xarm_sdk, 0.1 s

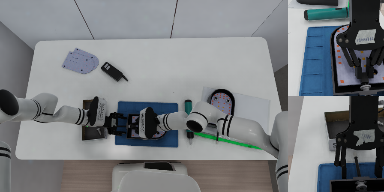R 260 64 52, 2 63 -78, 100 -1 1, 12. L 265 118 42, -2 -64 -77, -100 3 0, 55. Camera 157 -2 852, 28 4 -96, 2 -100 -3
right.set_servo_cartesian([260.0, 64.3, 52.1, 179.1, -38.8, 89.9])
right.set_gripper_position(171)
left.set_servo_cartesian([264.9, 118.4, 42.4, 179.7, -40.1, -91.4])
left.set_gripper_position(761)

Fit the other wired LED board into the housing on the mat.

right.set_servo_cartesian([262.2, 62.6, 47.4, 179.6, -43.2, 88.6])
right.set_gripper_position(0)
left.set_servo_cartesian([264.8, 114.4, 37.2, 179.7, -40.1, -91.2])
left.set_gripper_position(772)
